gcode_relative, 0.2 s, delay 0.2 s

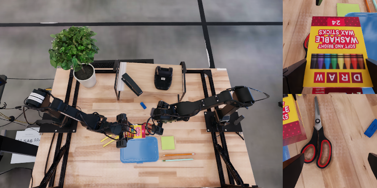R -7 -64 111, 16 51 -84, 96 -27 1, 79. L -77 57 96, 3 -74 -67, -100 -4 0, 65. Camera -291 14 1051, 42 -1 -91, -1 -100 1

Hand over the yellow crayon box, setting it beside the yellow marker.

T1 G91 G1 X8.3 Y3.1 Z-6.8 A0.4 B-0.1 C-3.9 S40.2
T2 G91 G1 X-6.4 Y10.4 Z-0.2 A0.3 B-0.3 C0.5 S53.1
